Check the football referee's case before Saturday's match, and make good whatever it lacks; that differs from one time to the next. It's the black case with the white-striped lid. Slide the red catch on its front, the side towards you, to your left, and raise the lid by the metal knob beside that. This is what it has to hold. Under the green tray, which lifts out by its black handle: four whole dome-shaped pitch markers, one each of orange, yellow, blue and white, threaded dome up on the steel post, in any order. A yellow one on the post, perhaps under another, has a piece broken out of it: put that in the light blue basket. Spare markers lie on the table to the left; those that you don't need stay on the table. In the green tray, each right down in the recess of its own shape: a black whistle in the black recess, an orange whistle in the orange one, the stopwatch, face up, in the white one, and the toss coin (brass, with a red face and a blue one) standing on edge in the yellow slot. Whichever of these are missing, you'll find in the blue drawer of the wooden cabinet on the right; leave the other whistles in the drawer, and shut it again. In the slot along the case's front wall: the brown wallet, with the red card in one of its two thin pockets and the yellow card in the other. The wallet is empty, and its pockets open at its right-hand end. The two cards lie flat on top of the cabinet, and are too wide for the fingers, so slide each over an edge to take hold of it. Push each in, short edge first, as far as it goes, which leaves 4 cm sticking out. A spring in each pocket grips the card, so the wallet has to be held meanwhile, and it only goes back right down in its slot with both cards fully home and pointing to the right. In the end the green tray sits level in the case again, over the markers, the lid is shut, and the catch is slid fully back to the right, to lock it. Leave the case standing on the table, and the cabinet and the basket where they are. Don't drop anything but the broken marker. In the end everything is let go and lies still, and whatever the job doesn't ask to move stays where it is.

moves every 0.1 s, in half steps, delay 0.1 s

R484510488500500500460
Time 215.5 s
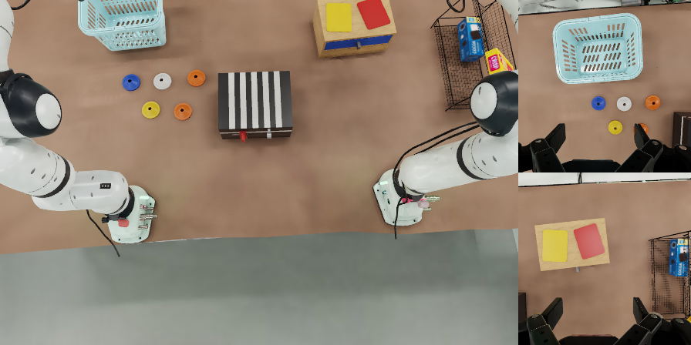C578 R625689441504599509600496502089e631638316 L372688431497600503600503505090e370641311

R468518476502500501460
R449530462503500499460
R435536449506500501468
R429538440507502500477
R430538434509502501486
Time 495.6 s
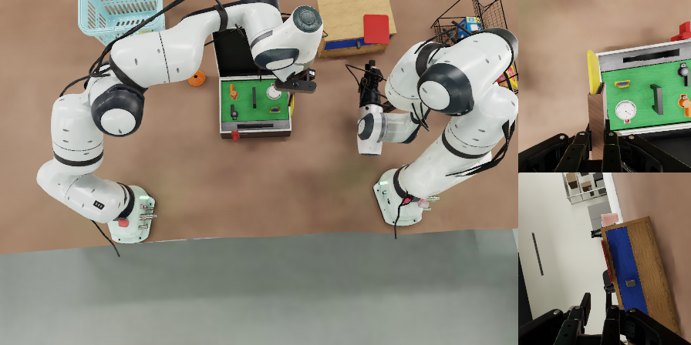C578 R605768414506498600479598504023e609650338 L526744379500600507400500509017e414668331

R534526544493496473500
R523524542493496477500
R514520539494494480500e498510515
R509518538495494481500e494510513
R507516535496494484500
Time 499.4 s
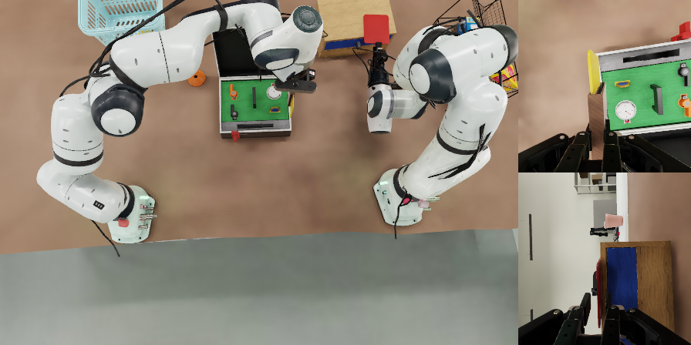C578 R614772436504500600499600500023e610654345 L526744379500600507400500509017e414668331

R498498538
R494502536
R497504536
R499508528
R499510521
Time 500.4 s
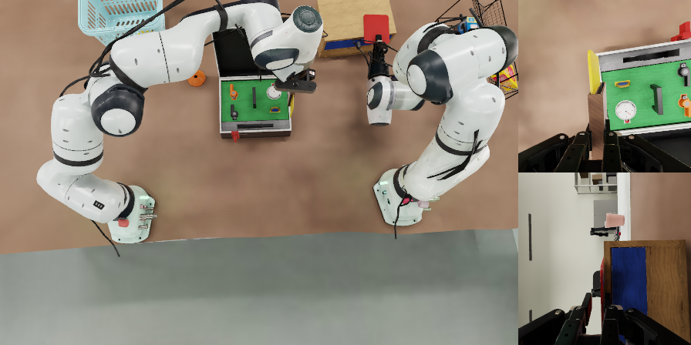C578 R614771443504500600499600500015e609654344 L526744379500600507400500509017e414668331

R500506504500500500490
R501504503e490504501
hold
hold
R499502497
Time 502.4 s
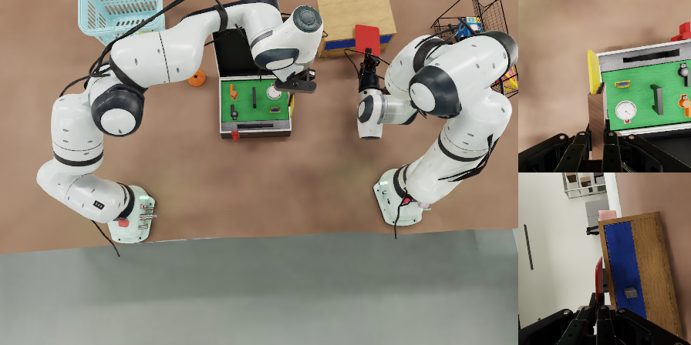C578 R602769427505502600483599499004e606650335 L526744379500600507400500509017e414668331

R454452414514504527497
R452454414514502527497
R453454415515502525497
R455454416515502525497
R457454417515502525497
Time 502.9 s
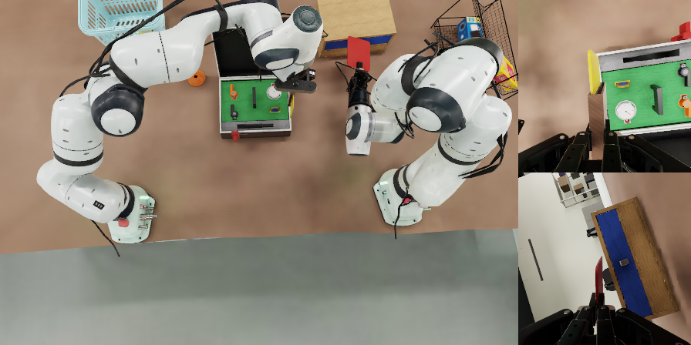C578 R592767411507499600467594503004e600649327 L526744379500600507400500509017e414668331

R456454419514502527497
R455454421514502527497
R454454422514504527497
R453456424514504527497
R449456427514504527497
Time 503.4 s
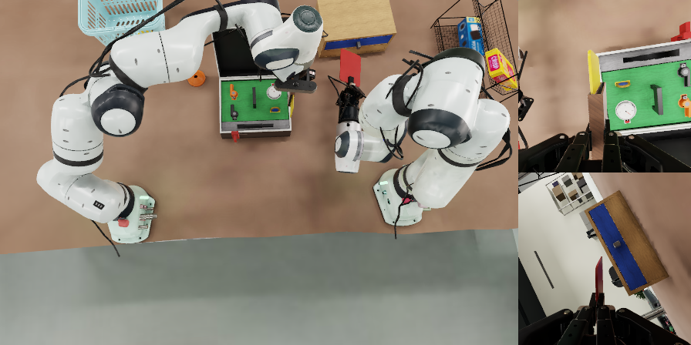C578 R582766395508497600452587506004e595649320 L526744379500600507400500509017e414668331

R448458428513504529497
R448460428513504529497
R448462428515504530497
R446464427516504528497
R446470427514506527497
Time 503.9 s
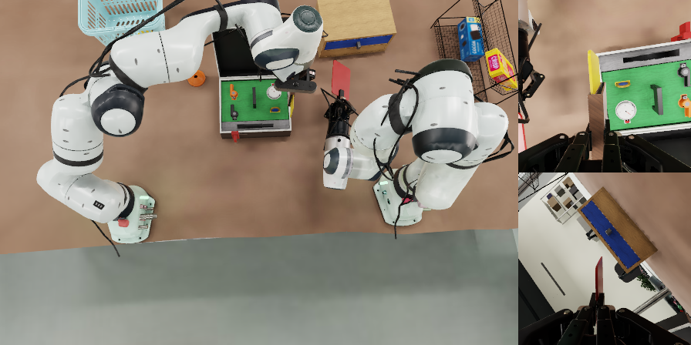C578 R572762380510496599437577509004e592649313 L526744379500600507400500509017e414668331

R446474427514506527497
R445476429514506527497
R445476429514506527497
R443476428513506529497
R444476426513508529497
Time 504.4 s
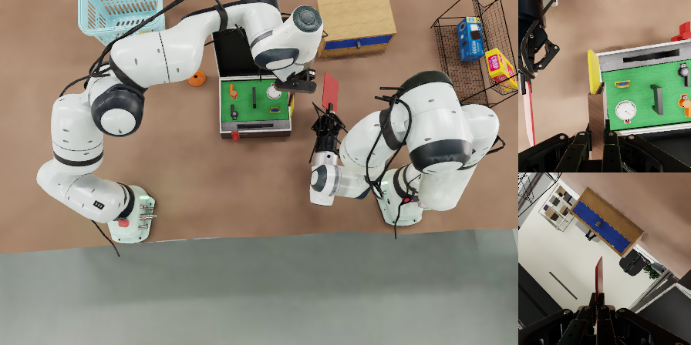C578 R561761366512495599424564512004e587651308 L526744379500600507400500509017e414668331

R444476426513508529497
R445476424513508529497
R445478424513508529497
R445478424513508529497
R445478424513510529497
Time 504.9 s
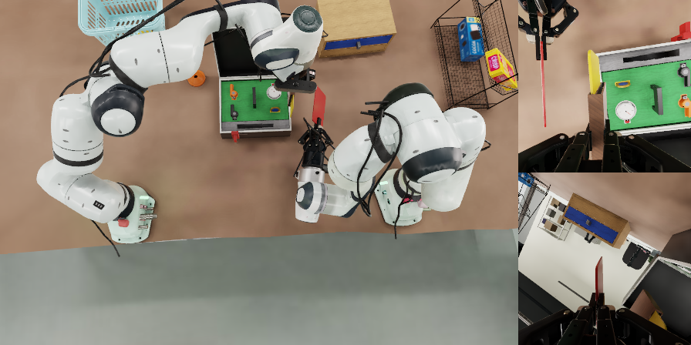C578 R549759352514494599414548515004e582655304 L526744379500600507400500509017e414668331

R445478424513510529497
R445476424513510529497
R445478424513510529497
R446478423513510529497
R446478423513510529497
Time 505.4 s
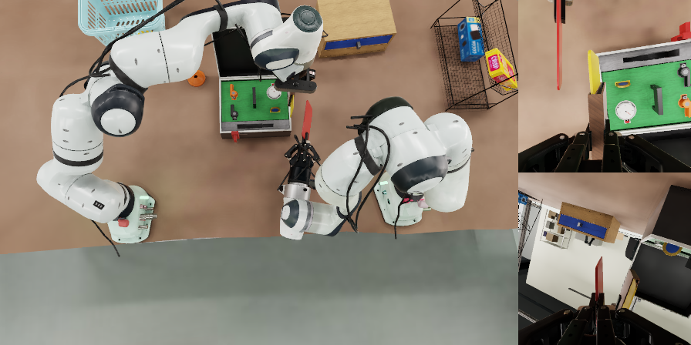C578 R538758338517494598406530518004e576660299 L526744379500600507400500509017e414668331

R445478424513510529497
R444478426511510528497
R435478446511512528497
R427476467513512529497
R429478506510512525497
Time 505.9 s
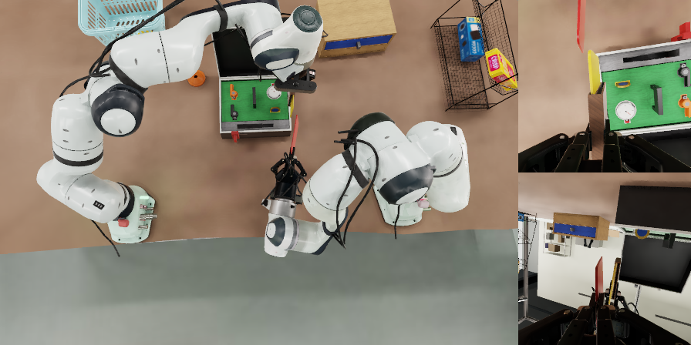C578 R526757324519494598403512519004e570667294 L526744379500600507400500509017e414668331

R435478533511512521497
R450478544511508513497
R470478550511508509497
R486480546509506505497
R495480544507504504497
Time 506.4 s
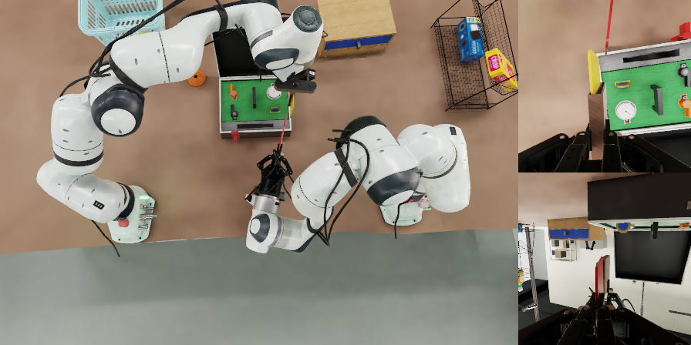C578 R516756329523494597403501523004e566671294 L526744379500600506400500509017e414668331

R497480540505502503497
R498480529
R500482526
R503482525
R506482529
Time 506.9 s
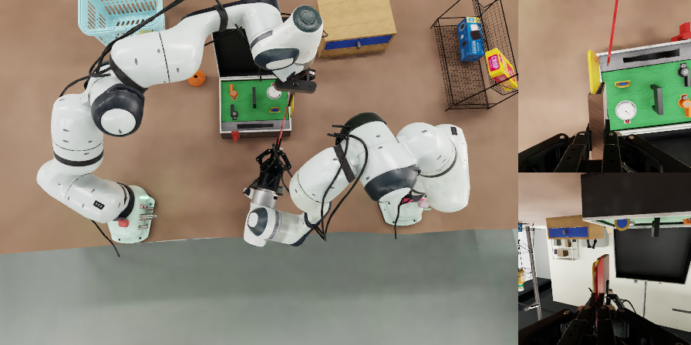C578 R515756333525492597403500525004e566672296 L526744379500600506400500509017e414668331

R508482533
R509480536
R507478530
R504476524
R503474518
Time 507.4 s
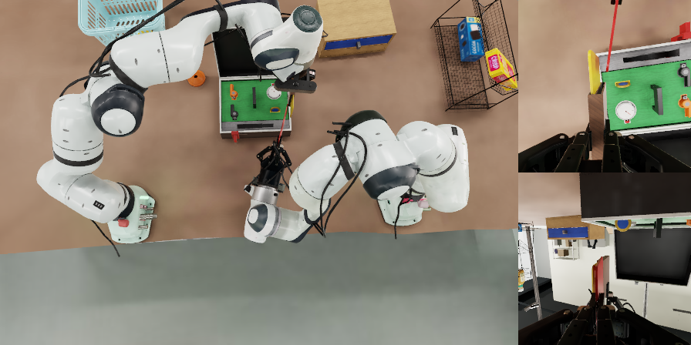C578 R516756336525492596403500525004e566671297 L526744379500600506400500509017e414668331

R502474515
R505474515
R505474515
R503476514
R504482509
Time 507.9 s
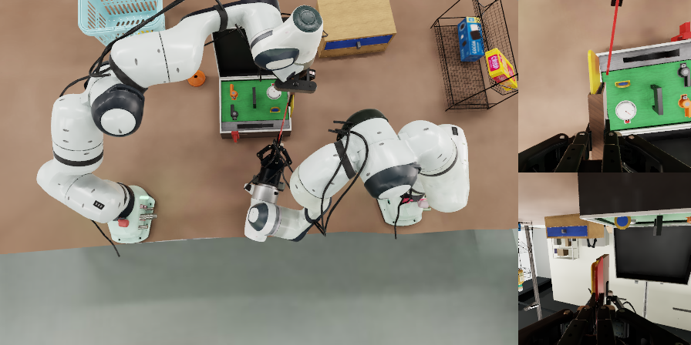C578 R516755337525491596403500525004e567671298 L526744379500600506400500509017e414668331

R501492505
hold
R499504497
R498504496
R498504496
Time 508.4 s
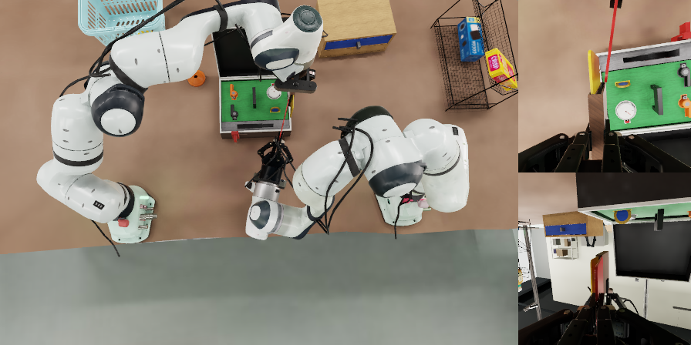C578 R517753338524492597403499524004e568668298 L526744379500600506400500509017e414668331

R498504499
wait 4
R498502499
R498502499
R498500499500502500497
R497498501499504502497
R496496502
R496494502498506503497
R497494501499506502497
R498496499
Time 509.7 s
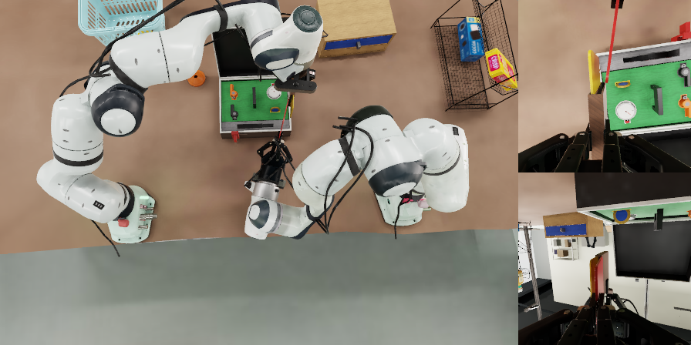C578 R516752338525492597403498525004e568668299 L526744379500600506400500509017e414668331

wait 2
R508498498
R514498499
R521498501
R527498502
R527498505
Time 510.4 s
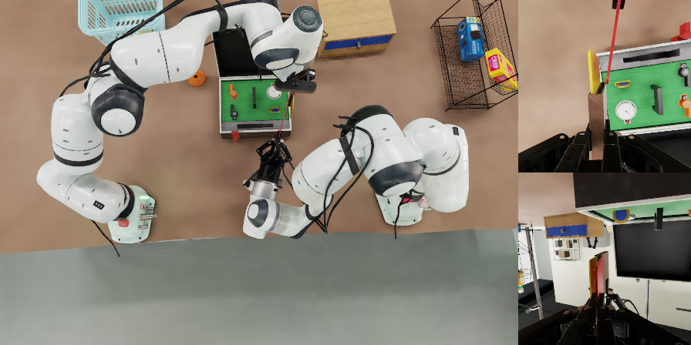C578 R516752339526493596403498526004e568668299 L526744379500600506400500509017e414668331

R526496507
R523494509
R520492510
R517492510
R515490509
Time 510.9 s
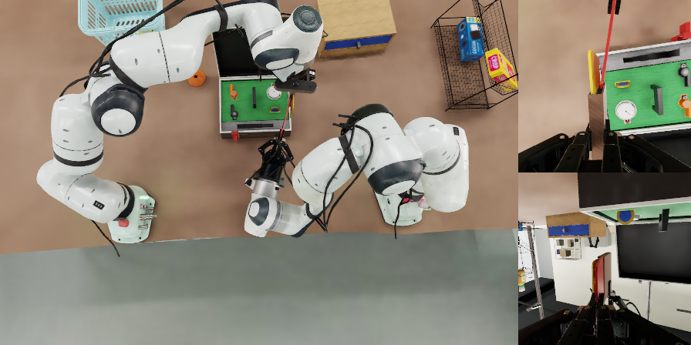C578 R518753340527492596404499527004e568668300 L526744379500600506400500509017e414668331

R514490511
R513490513
R514490511
R514490511
R510490511
R507490511
R504490512
R500490512
R497490512
R494490513
R490490513
R487490513
R484490514
R483492513
R485494512
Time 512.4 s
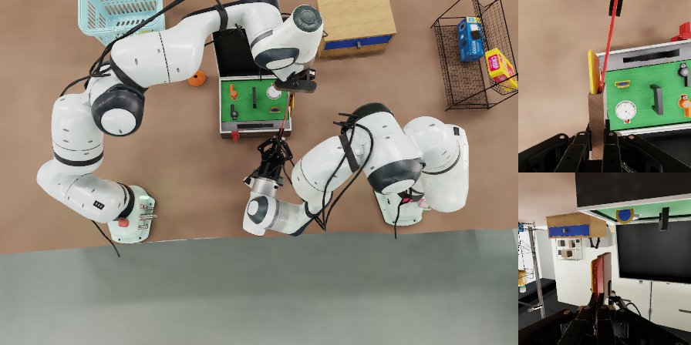C578 R517753341528493596404498528004e568668300 L526744379500600506400500509017e414668331

R487494513
R492494514500496500497
R494494513500494500497
R497494512500492500497
R502494513500490500497
R504494512500488500497
R509494512500488500497
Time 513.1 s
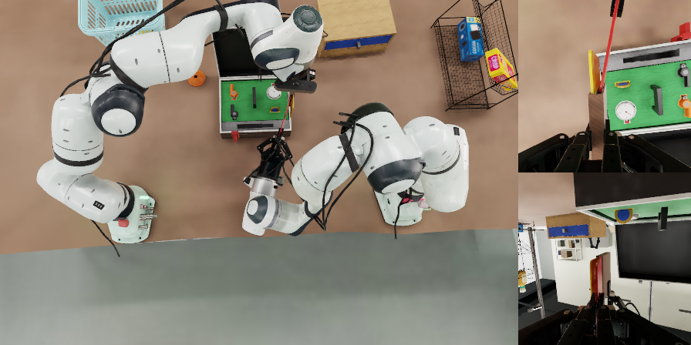C578 R517752341527493596404498527004e568668300 L526744379500600506400500509017e414668331

R511492513500488500497
R511492516499488502497
R513492517499488502497
R515492518501488503497
R516492519501488503497
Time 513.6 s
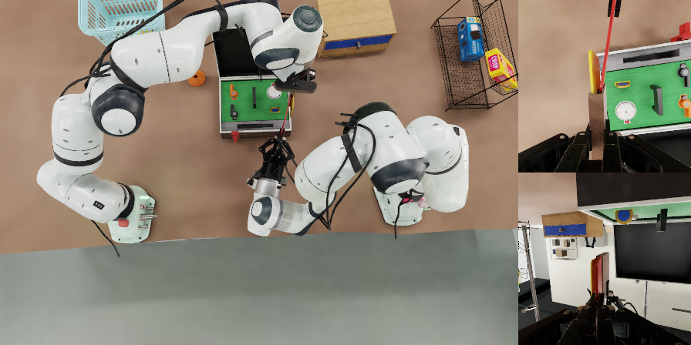C578 R518753341523492597403500523004e569667300 L526744379500600506400500509017e414668331

R518492520501490503497
R515490521500492504497
R514490520500494504497
R511490521500494504497
R510490518500496504497
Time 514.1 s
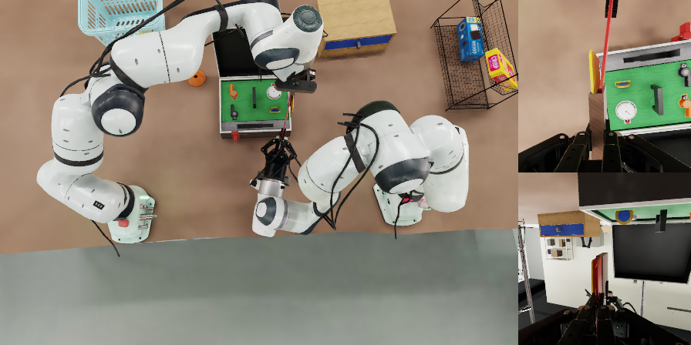C578 R519753341520492598402500520004e571665300 L526744379500600506400500509017e414668331

R510490518
R510490518
R509492515
R508494510
R505496503
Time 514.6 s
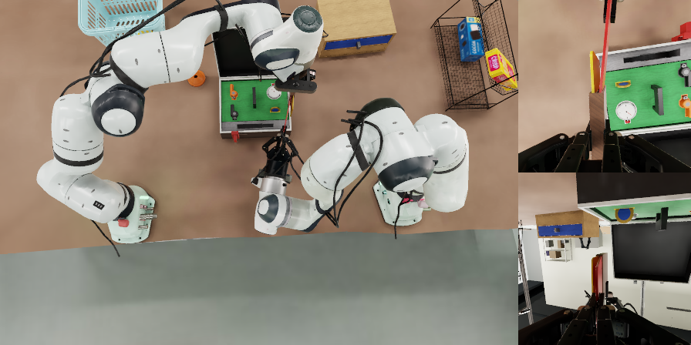C578 R520752343519493598402499519004e572663301 L526744379500600506400500509017e414668331

R502496501
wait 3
R502500501503500499497
R504502505505498499497
R506504506507496500497
R506504509508496498497
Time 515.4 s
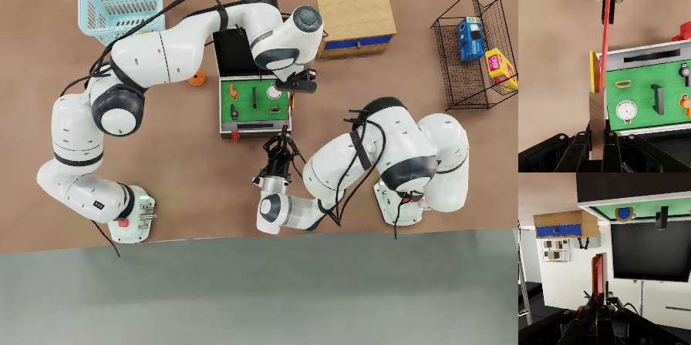C578 R521752344518493598402498518004e573662301 L526744379501600507400500509017e414668331

R506506509508496498497
R506506506508496498497
R505506503509494496497
R504508498509494496497 L499496502
R502508497509494496497 L500496504
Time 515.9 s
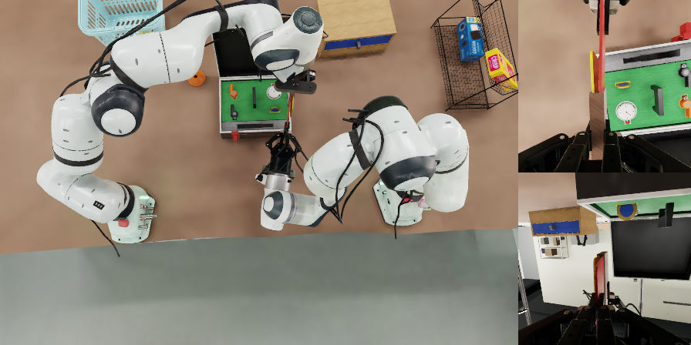C578 R522752347516489598401498516004e573663301 L526745378500600506400500509017e414668331

R502508497507494497497 L500496504
R501506498507494497497 L500498504
R501506498504494498497 L500498504
R502504501504494498497 L498498503
R501504503502494497497 L498498503
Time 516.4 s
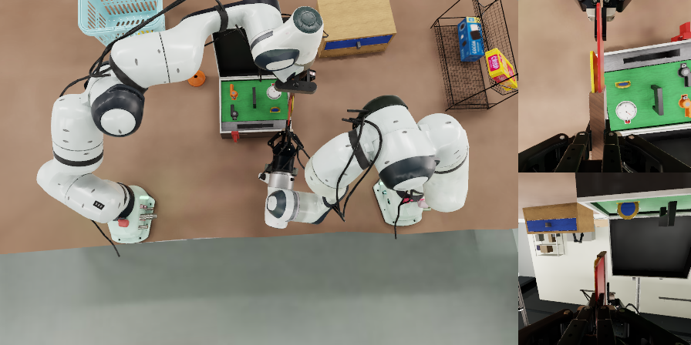C578 R523753349513486598401498513004e573663301 L526744379500600507400500509017e414668331

R501502505
R503502507
R501502510
R502502513
R501504514500498500497
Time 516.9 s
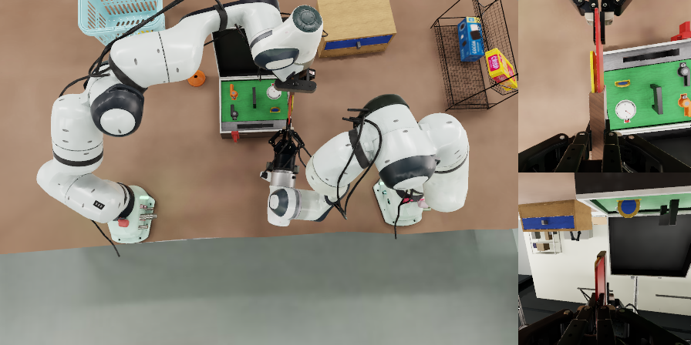C578 R524752350511485598401498511004e573662302 L526744379500600507400500509017e414668331

R502504515
R502504515
R501504514
R502504515
R503504518
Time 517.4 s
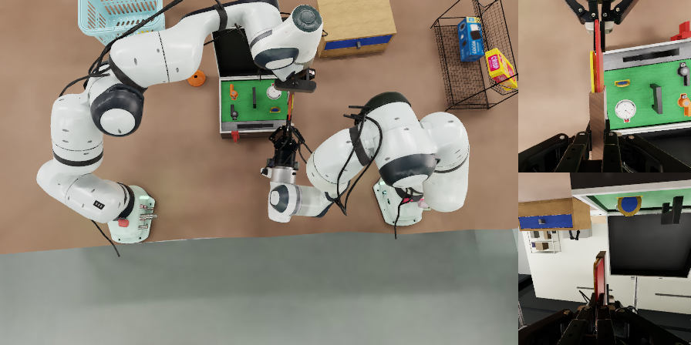C578 R524752354510484598401498510004e574662303 L525744379500600507400500509017e414668331

R502504515 L502502497
R503504518499500497497 L503502495
R503504518 L503502495
R502506515 L503502495
R503506511 L503502495
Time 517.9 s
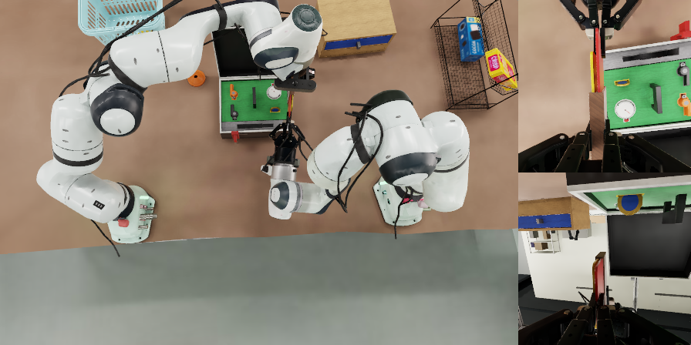C578 R524752356510484598400498510004e574661304 L525744380500600507400500508017e414668331

R502504508 L503502495
R503504507 L503502495
R503504507 L503502495
R503504507 L503502495
R501504505 L502502497
R501504505
R500504504
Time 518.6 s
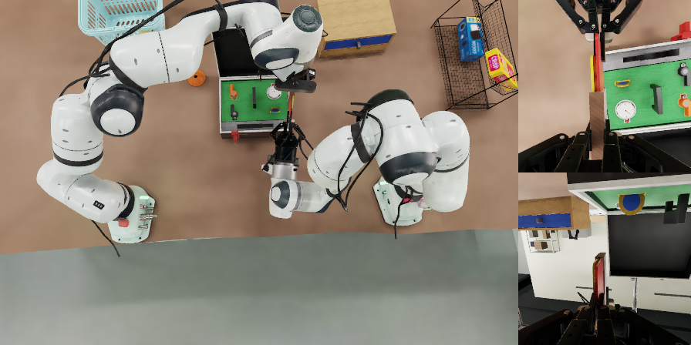C578 R524752357510484598400499510004e574661304 L526744379500600507400500509017e414668331

R499504502
hold
hold
hold
R500502500500500500524
R500502500500500500524
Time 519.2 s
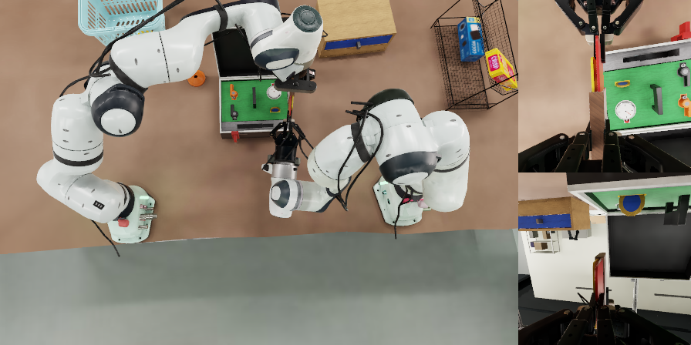C578 R524752357510484598400499510005e574661304 L526744379500600507400500509017e414668331

R500502500500500500521
R499498497502500501512
R492498490 L503498511
R491498485 L501498514
R489498484 L501498514
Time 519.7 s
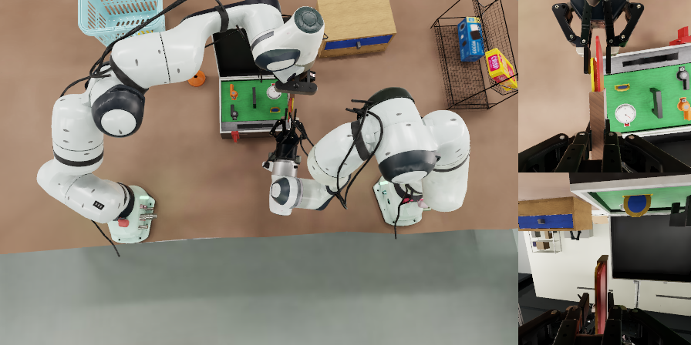C578 R526753359511484598401499511027e575661305 L526744377499600505400499509017e414668330

R491498485 L501500514
R493498489 L502500513
R496498495 L501502510
L502502508
L504502505
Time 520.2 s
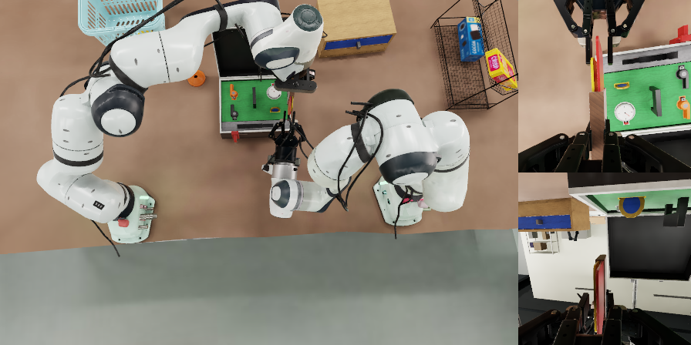C578 R524753357509484598400499509027e575661304 L525744378500600505400499508017e414668331

R503486514502500501536 L502502504
R505472526502500501536
R508462537503500499533
R510454548501502498524
R512462549499500497516
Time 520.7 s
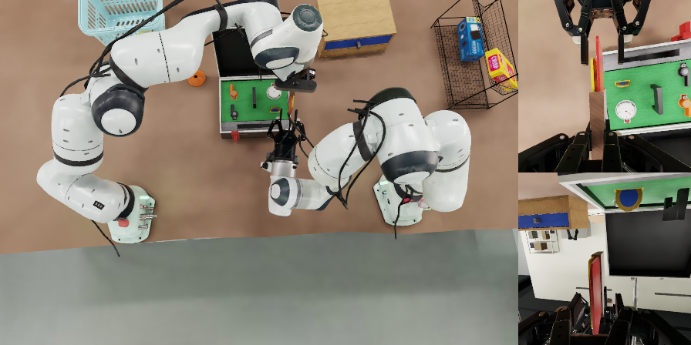C578 R524750359510483598400497510052e576660305 L526744379500600506400500509017e414668331

R513474548498500496507
R511486544496498495500
R512494542496498495500
R510498541496498495500
R510498541496498495500
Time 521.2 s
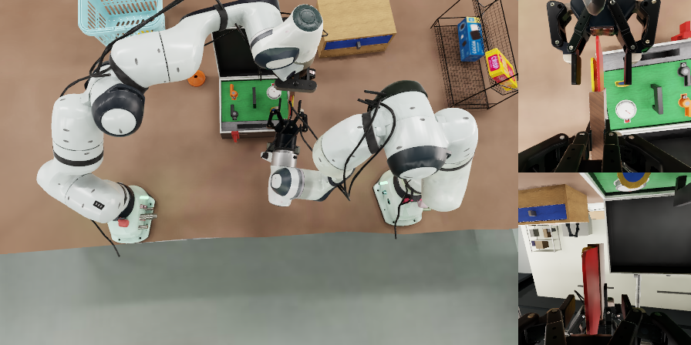C578 R525746367511482598401497511063e579657307 L526744379500600506400500509017e414668331

R507500530496498495500
R508498529496498495500
R507498527496498495500 L500500496
R508498529496498495500 L499500495
R509498531495498497500 L499500495
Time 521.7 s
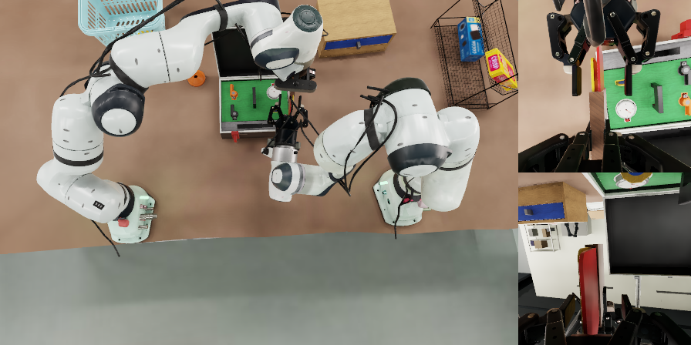C578 R525745370510482598401497510063e580657308 L526744380500600507400500509017e414668331

R511498532495498497500 L499500495
R511498532 L499500495
R511496532 L499500495
R509498527 L500498496
R508498521 L500498496
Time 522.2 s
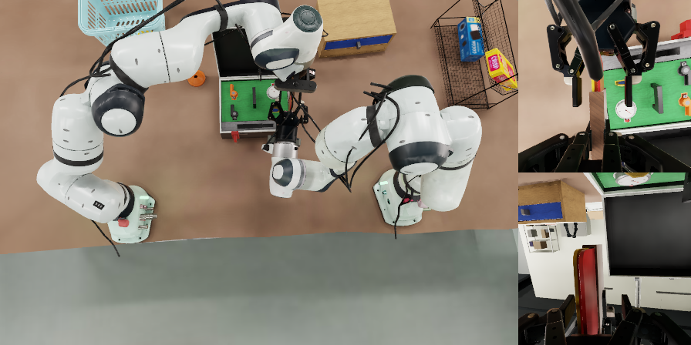C578 R525745374510482598401497510063e581656309 L526744379500600507400500509017e414668331

R508500517496500495500 L499498497
R508500514496500495500
R508500514496500495500
R509500512
R506498509
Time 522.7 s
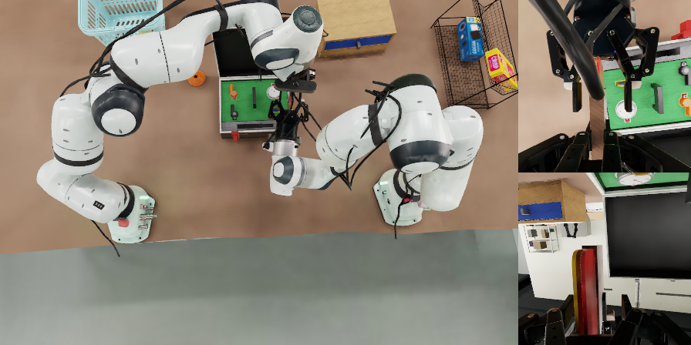C578 R525745375510483598400498510063e581656310 L526744379500600507400500509017e414668331

R507498507 L499498497
R506498506 L500498496
R506498506 L500500496
R504498505 L499500495
R504500505 L499500495
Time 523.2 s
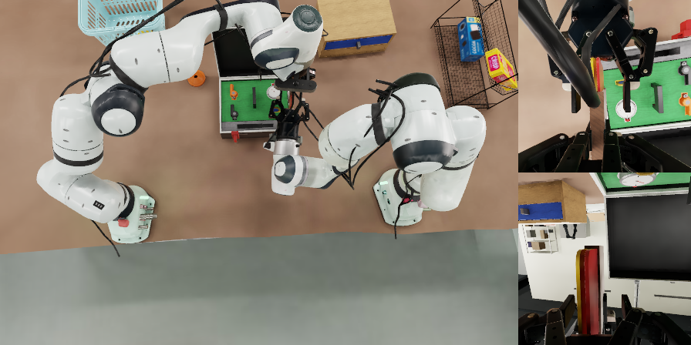C578 R526745375509484598400499509063e582655309 L526744380501600507400500509017e414668331

R504500505 L499500495
R502500504 L499500495
R502500504 L499502495
R502500504 L499502495
R502500504 L499502495
R502500504 L499502495
R502500504 L499502495
L499502495
L499502495
L500502493
R502502482 L500502493
R500506462 L500502493
R498510433 L500502493
R497512409 L499502495
R493512388
R488512373500500500500 L497496512
R486512370496500502500 L497496517
R484512369493500503500 L496496518
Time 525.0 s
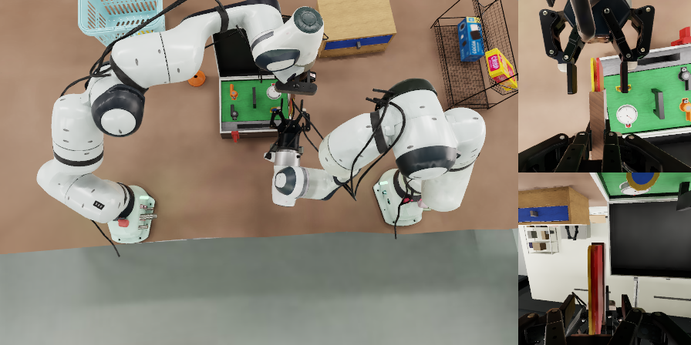C578 R526745364509486599400500509063e582654306 L526745377500600505400500509017e414668331

R482508372491502504500 L496496518
R484504373489502503500 L497496517
R484502373487502502500 L490498508503488499490
R484500373486502501500 L486502501501478498490
R488496382487502499500 L476508490497464498490
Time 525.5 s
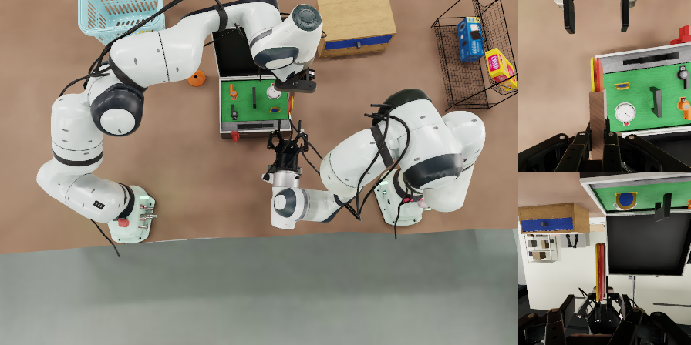C578 R524746346508494600400499508063e582654300 L525744378500600505400500506017e413668331

R490494390488502497500 L466512479494456499490
R496494418492504498500 L461514472490452496490
R499496441 L459514468489448495490
R502498459 L457514467490448494490
R503500464 L457514467490446494490
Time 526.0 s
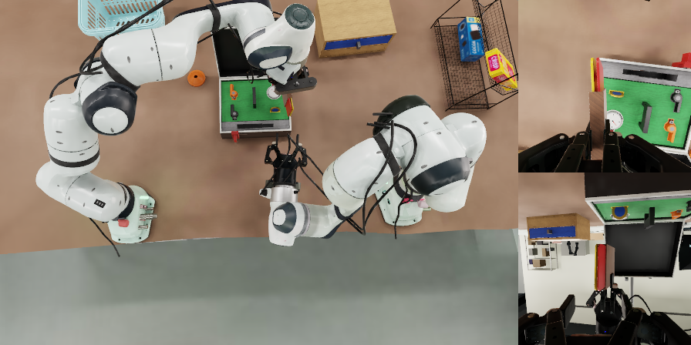C578 R522746335507500600400499507063e583654297 L520746377499600501402500479017e410664330

R505500465 L455514466490446494490
R505500465 L455514466490446496490
R501502468 L455512466490446496490
R498504476 L456512464490446496490
R497506486 L458512465490446494490
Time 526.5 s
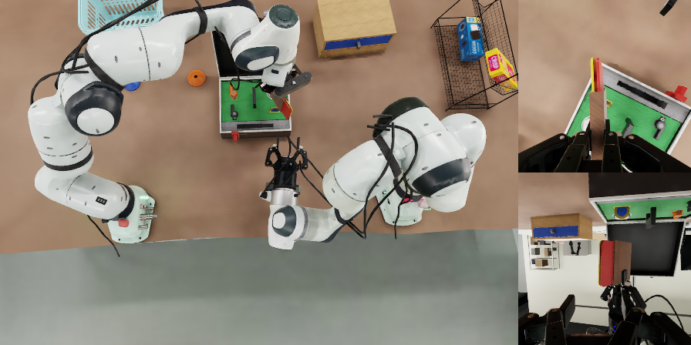C578 R522745332509500600400500509063e583654296 L512748373501600495415499448017e403658328

R498508496 L455512466490446494490
R499506502 L455512466491446495490
R500504504 L455512466491446495490
R500500504 L457510467491446495490
R500498504 L457510467491446495490
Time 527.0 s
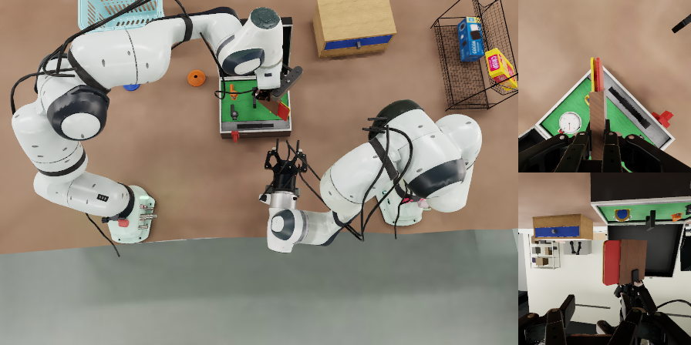C578 R522746330509500600400501509063e581655296 L505750368506599490436496423017e397652324

R501498505 L457510467491444495490
R501498505 L457508467491444495490
R501498505 L457508467493444496490
R501498503 L456508468493444496490
L456508468493444496490
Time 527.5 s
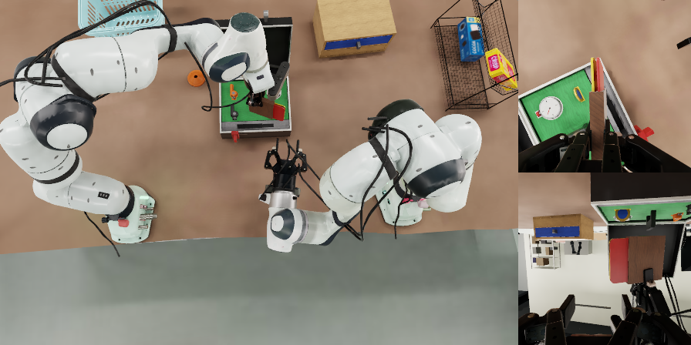C578 R522746330510500600400501510063e581655296 L498752364511598486464491407017e392646317

L456508468493444496490
L457516474490450496490
L457522478486454496490
L465530488483466497490
L475534494483478497490
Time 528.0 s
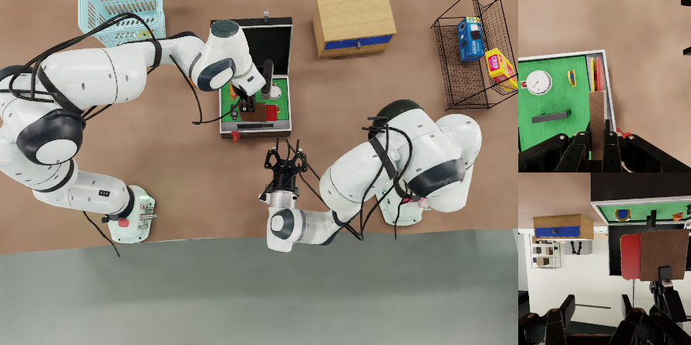C578 R522746331510500600400501510063e581655296 L490754360516597483493484402017e389642309

L488534500484486495490
L501526498487492494490
L509524496488496493490
L512522496488498493490
L514522497486500492490
